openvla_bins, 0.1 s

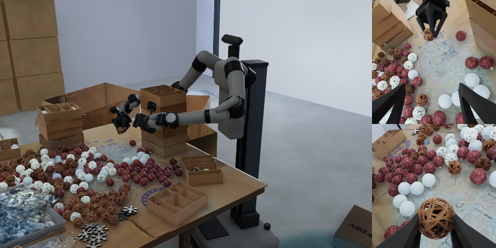R -355 41 1963, 11 69 -72, -93 33 17, 31. L -231 10 1770, -53 18 83, 82 35 45, 61. Camera 833, 0 -94 -34

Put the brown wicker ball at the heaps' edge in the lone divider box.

130 118 117 116 134 115 57 117 124 135 124 133 140 178
